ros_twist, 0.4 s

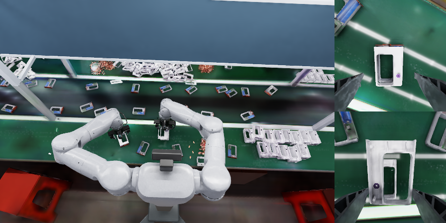R 424 27 86, -10 9 -99, 1 100 9, 63. L 366 320 82, -1 0 -100, -43 90 0, 82. Camera -147 10 1258, 52 -1 -85, 3 -100 3

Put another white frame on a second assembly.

right_twist: {linear: {x: -0.206, y: 0.063, z: 0.008}, angular: {x: 1.02, y: 0.99, z: -0.52}}
right_gripper: {position: 0.052}
left_twist: {linear: {x: 0.000, y: 0.000, z: 0.000}, angular: {x: 0.00, y: 0.00, z: 0.00}}
left_gripper: {position: 0.082}
